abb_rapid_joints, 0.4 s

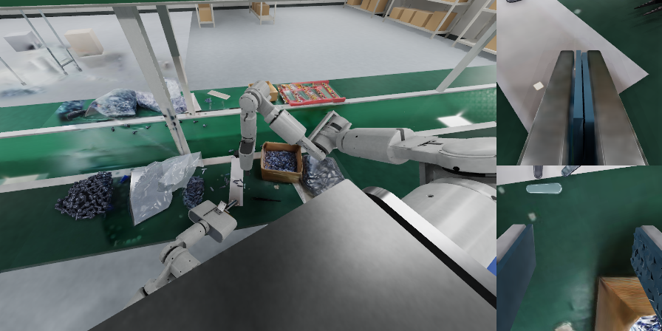R joints -38 79 59 -81 36 120 -20, 454 -251 101, 1 0 -100, 80 -60 0, 43. L joints -89 -105 152 -82 4 33 5, 377 -139 15, 38 -80 -47, -91 -42 -1, 0. Torso joints 196. Base. Head -28 52. Camera 54 -29 689, 55 -31 -78, -49 -87 0
T_ROB_R: MoveAbsJ [-38.4,79.0,58.5,-80.8,36.1,119.8,-19.7], vmax, fine, tool0;
T_ROB_R: g_MoveTo 43.5;
T_ROB_L: MoveAbsJ [-89.2,-105.3,152.1,-82.2,3.6,33.3,5.4], vmax, fine, tool0;
T_ROB_L: g_MoveTo 0.0;
Set_torso [195.7];
Set_base [0.0,0.0,0.0];
Set_head [-28.5,51.6];

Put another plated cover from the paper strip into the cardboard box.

T_ROB_R: MoveAbsJ [-43.3,85.1,57.7,-74.1,28.5,112.2,-10.0], vmax, fine, tool0;
T_ROB_R: g_MoveTo 44.0;
T_ROB_L: MoveAbsJ [-89.2,-105.3,152.1,-82.0,3.5,33.1,5.4], vmax, fine, tool0;
Set_base [0.0,0.0,0.1];
